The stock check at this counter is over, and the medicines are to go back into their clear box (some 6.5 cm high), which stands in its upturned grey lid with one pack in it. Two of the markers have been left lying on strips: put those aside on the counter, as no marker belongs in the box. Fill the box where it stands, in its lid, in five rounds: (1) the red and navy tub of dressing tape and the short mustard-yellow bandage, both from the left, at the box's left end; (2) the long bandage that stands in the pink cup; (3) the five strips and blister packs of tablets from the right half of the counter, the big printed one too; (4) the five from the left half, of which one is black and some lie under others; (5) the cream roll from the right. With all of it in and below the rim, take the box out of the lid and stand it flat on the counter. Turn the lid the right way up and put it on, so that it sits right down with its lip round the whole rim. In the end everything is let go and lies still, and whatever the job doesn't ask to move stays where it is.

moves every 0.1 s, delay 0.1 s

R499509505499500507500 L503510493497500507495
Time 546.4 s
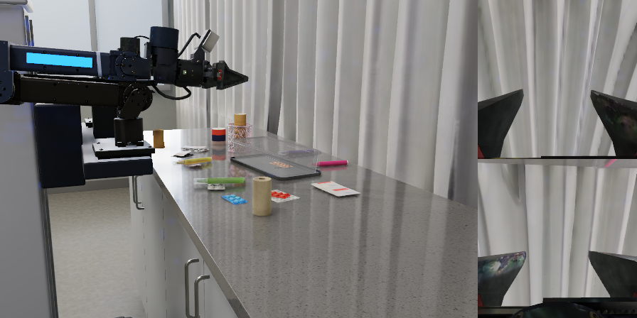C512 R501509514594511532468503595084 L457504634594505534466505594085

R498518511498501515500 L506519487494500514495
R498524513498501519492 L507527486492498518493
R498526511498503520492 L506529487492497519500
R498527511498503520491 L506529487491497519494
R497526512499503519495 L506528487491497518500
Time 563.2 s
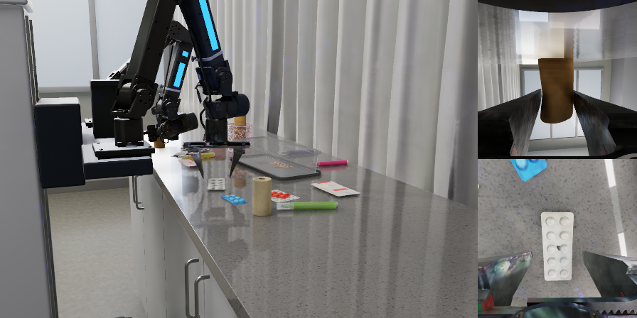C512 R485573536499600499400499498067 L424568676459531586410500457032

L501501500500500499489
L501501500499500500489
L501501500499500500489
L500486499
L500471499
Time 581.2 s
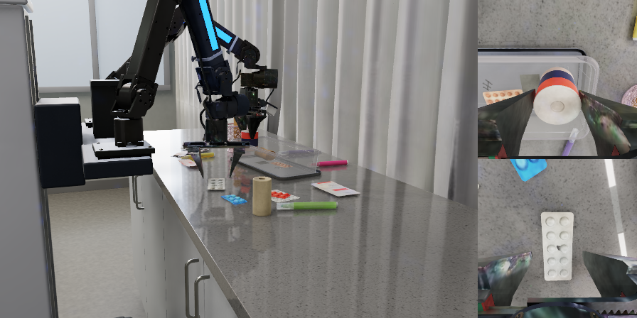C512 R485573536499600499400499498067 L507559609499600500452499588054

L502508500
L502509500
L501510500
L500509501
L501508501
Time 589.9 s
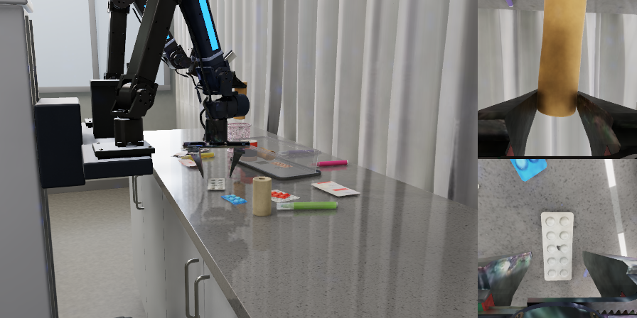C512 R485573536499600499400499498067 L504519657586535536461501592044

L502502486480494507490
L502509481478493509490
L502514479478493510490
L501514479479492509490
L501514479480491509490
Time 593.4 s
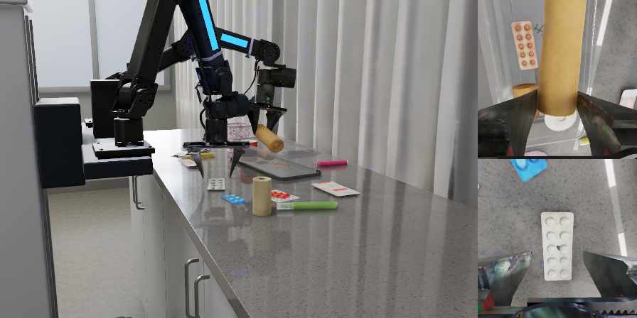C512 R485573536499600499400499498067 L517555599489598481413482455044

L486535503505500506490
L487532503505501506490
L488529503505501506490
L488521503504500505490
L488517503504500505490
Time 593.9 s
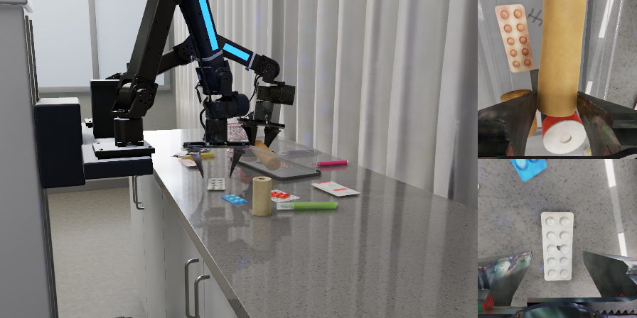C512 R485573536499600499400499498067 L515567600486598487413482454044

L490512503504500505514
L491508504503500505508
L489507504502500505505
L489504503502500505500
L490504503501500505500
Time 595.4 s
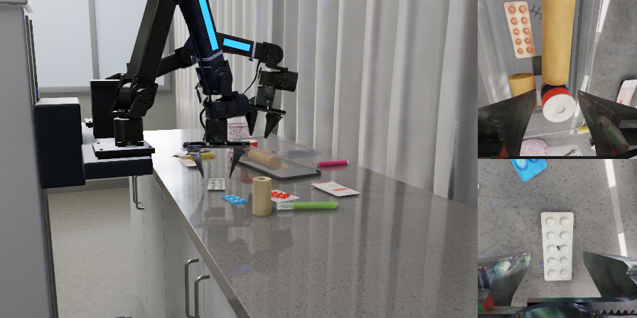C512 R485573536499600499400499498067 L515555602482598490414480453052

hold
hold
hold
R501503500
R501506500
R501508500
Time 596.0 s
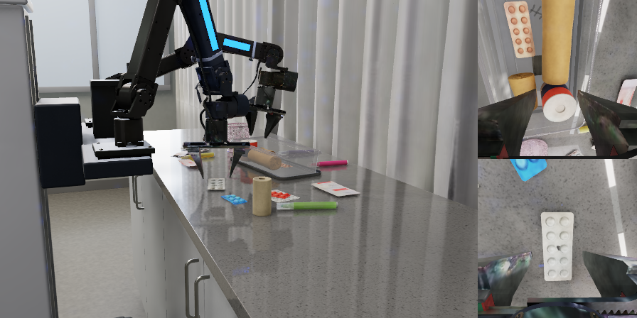C512 R485573536499600499400499498067 L515555602483598490414480454052

R501508500
R500508500
R500507500
R500507500
R500508500
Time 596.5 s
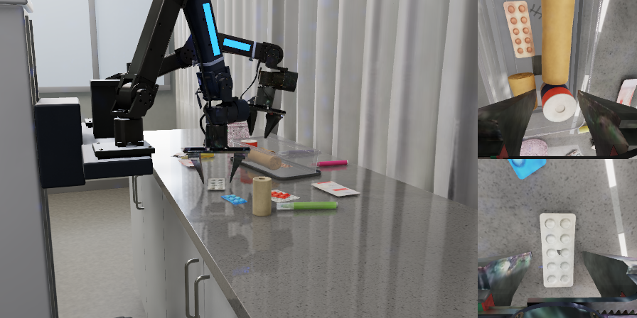C512 R485577536499600499400499498067 L515555602482598490414480454052

R500508500
R500500500
hold
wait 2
R499502499
R499502499
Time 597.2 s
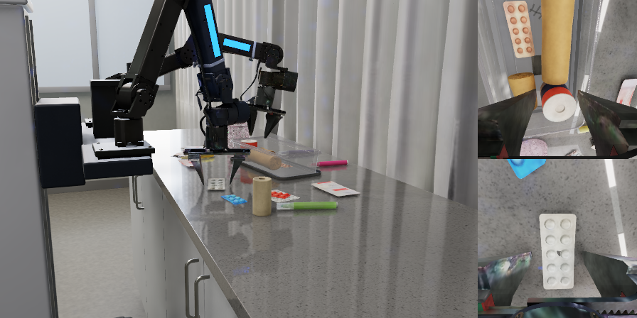C512 R485577536499600499400499498067 L515555602482598490414480454052

R500502500500500500460
R500502500500500500460
R502501499499500499473
R502501499499500499485
R502501499499500499485
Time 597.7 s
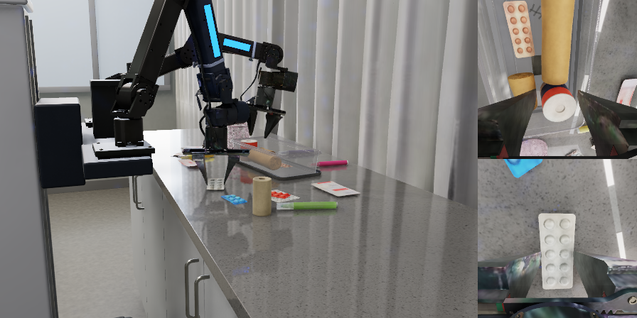C512 R484578536498600499400498498043 L515555602482598490414480454052

R502501499499500499485
R502483499
R502464499
R500471500
R497490498
R497499496
R499499498
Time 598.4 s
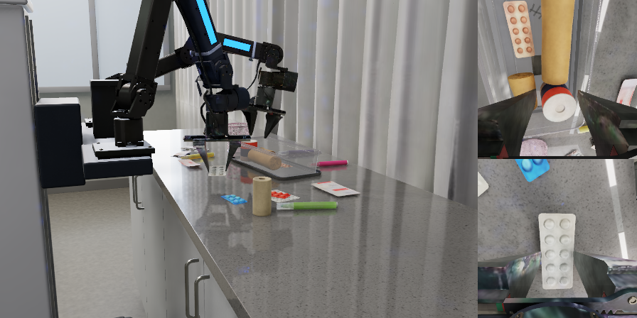C512 R486569537500600499400500498043 L515555602482598490414480454052

hold
hold
hold
hold
hold
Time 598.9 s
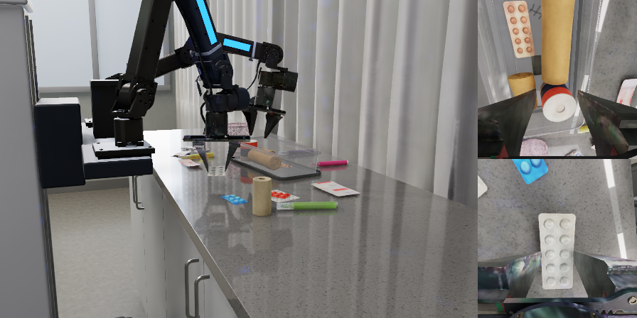C512 R485569536499600498400499498043 L515555602482598490414480454052

hold
R503497504501499499490 L486496499501500499500
R505495506 L472492498502500497500
R505495507501498499490 L472492497502500493505
R503496506500497499490 L474498496502500492505
R503496505 L472505497502499494500
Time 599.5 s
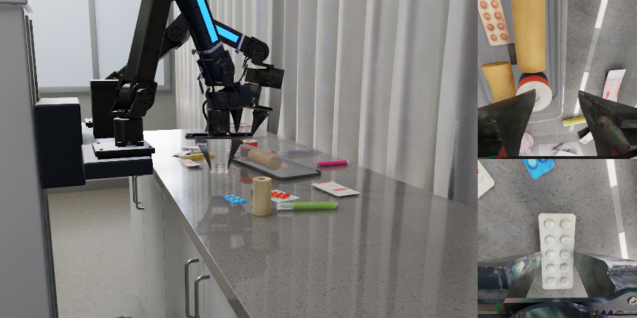C512 R487567538500600499400500497043 L503553602483598492413481454054

R503495505500498500490 L471506497502499494500
R503495505500498500490 L472506497501499494500
R503496505500497500490 L472507497501499494500
R503496505 L472509497501499494506
R503496505500498499490 L472510497502499494506
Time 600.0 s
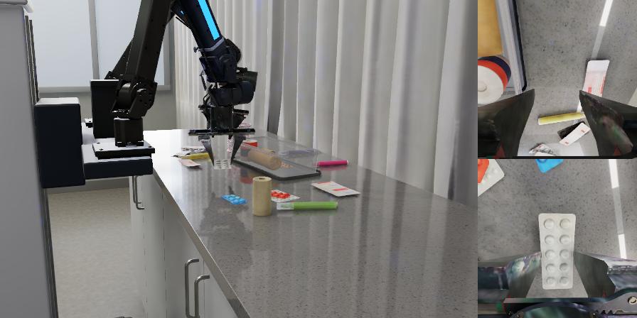C512 R489565540501600500400501493043 L485557601487599495413486453057

R503496505500498499490 L472510497502499494500
R511493515501495498490 L473512497501500494500
R519490524501493498490 L475514497501500494500
R522489529501493498490 L475515497501499494500
R512494517500495499490 L487508497501499495500
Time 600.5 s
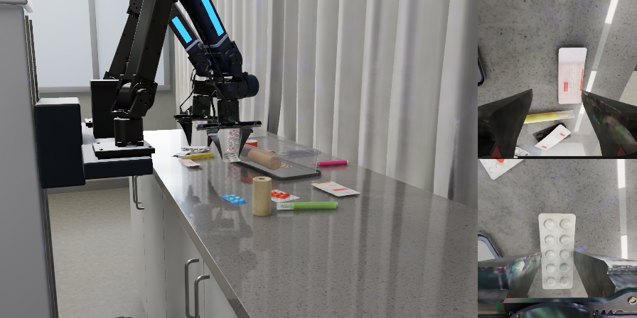C512 R495561548504600502401504487043 L467563600492600498412492453061

R512495516500495499490 L493511497501499495507
R516495521499494499490 L492517498501499494507
R522493529500492498490 L487522498501499495500
R513496518500495499490 L495514498500499495500
R512497517500495499490 L502505498500500496500
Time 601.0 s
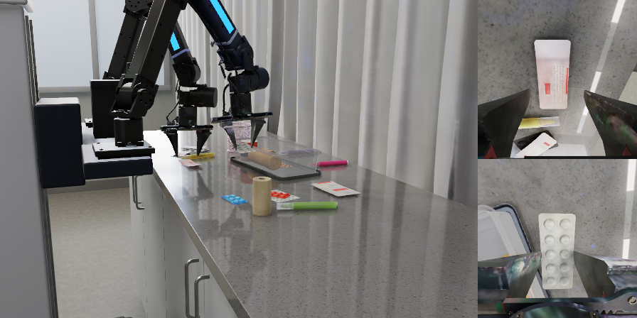C512 R504558559507600504403508478043 L459571599496600500412497453068

R517496522499494499490 L505500499
R522494529500492497490 L503500499
R513497518500495499490 L502500499
R512499518499495499490 L502499499
R517499523499494499490 L502499499
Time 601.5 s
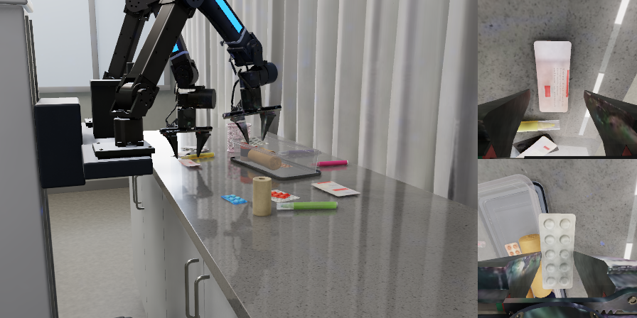C512 R512555569510599505405511470043 L460572599499600500412499453068

R522498529500492498490
R513499518500495499490
R512501517499495499490
R517501524499494498490
R522501530500492497490
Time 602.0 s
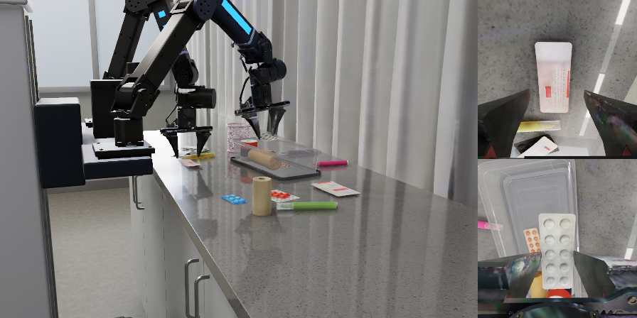C512 R523553582514599507409515461043 L460572599499600500412499453068

R512502518499495499490
R511510515499496500490
R515516520499495500490
R511526516499496499490
R502531506
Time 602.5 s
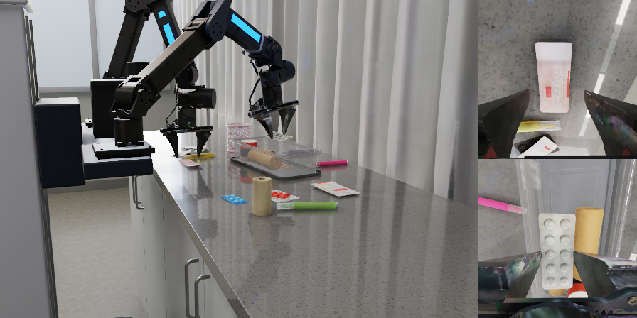C512 R530556591516598508413518455043 L460572599499600500412499453068

R500531504
R501527505
R501523504
R500515503
R499514502
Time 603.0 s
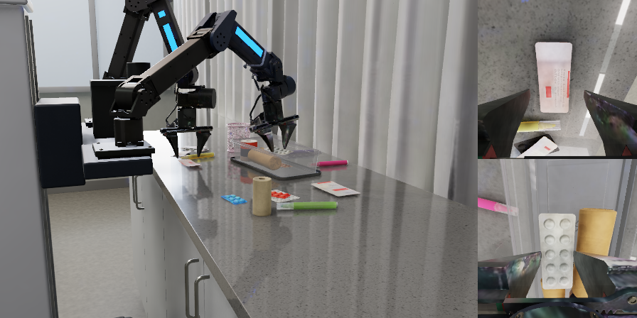C512 R531567592515599507413517454043 L460572599499600500412499453068

R499514502
R499515502
R499514502
R499513502
R499513503
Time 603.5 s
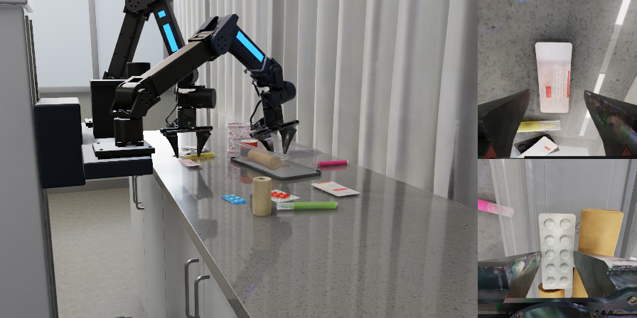C512 R531571592516598507413517454043 L460572599499600500412499453068

R499513502
R498510502500500501514
R498507502500500501508
R498506501
R498506501
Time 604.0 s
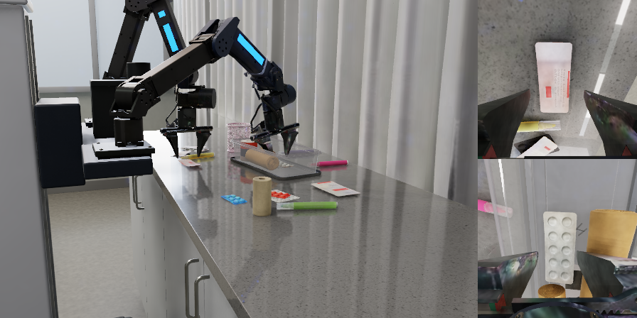C512 R531572592516598508413518454051 L460572599499600500412499453068

R498505501
R497506501
R498504501
R498503501
R497503501
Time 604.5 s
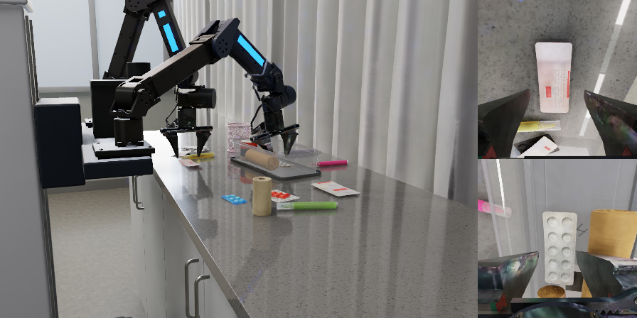C512 R531573592516598508413518454050 L460572599499600500412499453068

R497502501
R498501500
hold
hold
R496482498
R494464497
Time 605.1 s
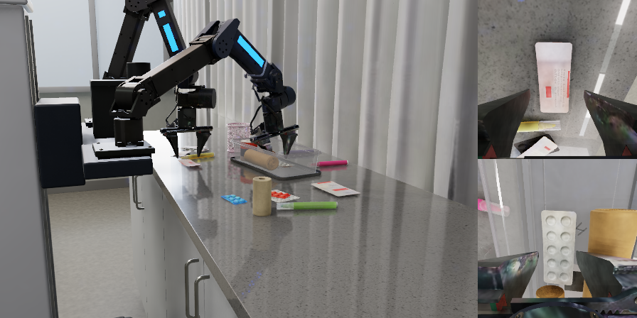C512 R530573592515599507413517453050 L460572599499600500412499453068

R493451496
R495449496
R492468481
R489484468499501501500
R495492475
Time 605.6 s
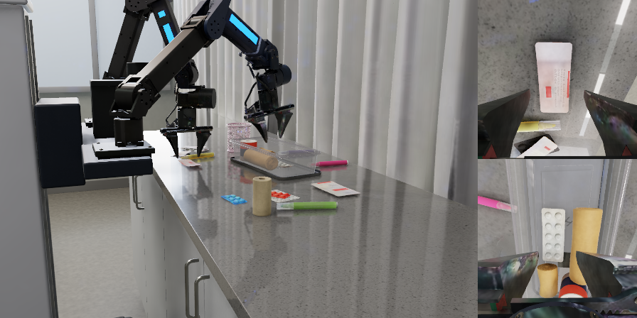C512 R525557587513599507413514453050 L460572599499600500412499453068

R498494477500500499500
R495496473
R493497466500499500500
R495498467
R494498468501499499500
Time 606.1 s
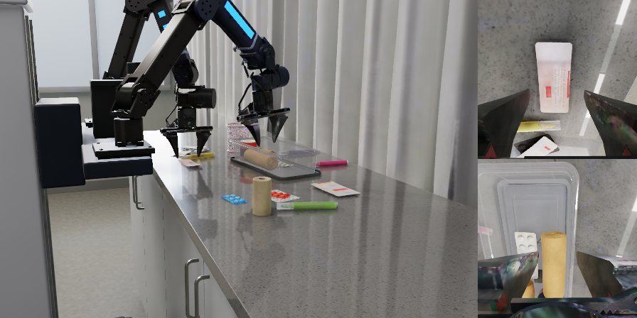C512 R519558570509600504412510453050 L460572599499600500412499453068

R493499468
R494499468501499499504
R494500468500499499500
R493501468
R493501467500499499500
